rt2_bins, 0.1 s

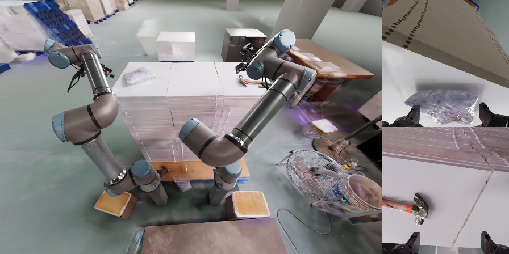R 437 -347 186, 69 9 -72, -13 99 -1, 88. L 552 514 112, 36 -65 -67, 87 49 -1, 88. Camera -340 -4 567, 66 -2 -75, -2 -100 1

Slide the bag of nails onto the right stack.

0 128 128 128 128 128 128 0 128 128 128 127 128 127 0
